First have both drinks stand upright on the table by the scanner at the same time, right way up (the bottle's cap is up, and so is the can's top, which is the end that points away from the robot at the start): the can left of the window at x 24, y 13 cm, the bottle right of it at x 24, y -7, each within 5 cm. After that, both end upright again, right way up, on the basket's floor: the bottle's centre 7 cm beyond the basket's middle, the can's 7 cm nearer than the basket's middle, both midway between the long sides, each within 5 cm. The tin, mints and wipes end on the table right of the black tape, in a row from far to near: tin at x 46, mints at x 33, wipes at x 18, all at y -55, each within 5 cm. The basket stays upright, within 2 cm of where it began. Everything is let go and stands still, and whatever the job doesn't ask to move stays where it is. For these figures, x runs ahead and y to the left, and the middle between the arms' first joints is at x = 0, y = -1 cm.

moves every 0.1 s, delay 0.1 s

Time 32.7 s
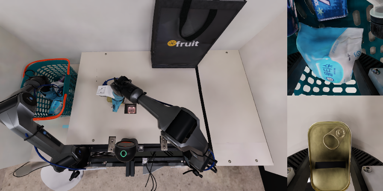C573 R459663294472596503514501599053 L349697297480595476594512468075

R499497502
R499497502
R499498502
R499498502
R499497502
R499497502
R499498502
R499498502
R499497502
R499497502
R499497502
R499497502
R499498502
R499489501 L502491499
R500479501 L503482499
R507470503501503501490 L505473500
R514463506501505501490 L504466501
R524464509500508500490 L504460504502502501490
R532468514500510500490 L504456508504503501490
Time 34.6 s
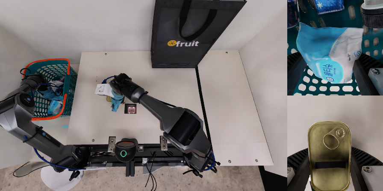C573 R462655293472596502517502599053 L351690296482595474595510469075

R539475516499512499490 L504453510505505501490
R542480515499513499490 L504451510506506501490
R545486512498513498490 L504450510507508501490
R546490511498513498490 L504450509508509501490
R546492510499513498490 L506450508508512502490
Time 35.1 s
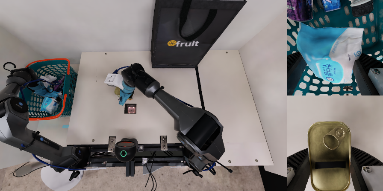C573 R477647299474596504533505594053 L352673299481597483592512464075

R545492510499514499490 L508452506507514502490
R545493510499514499490 L513454504506516503490
R545493511499514499490 L516456503506517503490
R545494511499513499490 L520458502505519504490
R546495510499513499490 L521458502505520504490
